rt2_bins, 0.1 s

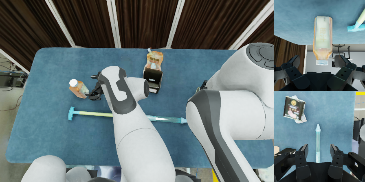R 329 -251 311, 0 -2 -100, -100 -1 0, 48. L 455 237 144, 18 87 -46, -98 18 -4, 85. Camera 154 -31 871, 37 3 -93, 7 -100 -1

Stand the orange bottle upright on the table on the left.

0 128 128 128 128 128 128 111 128 128 128 129 129 128 0
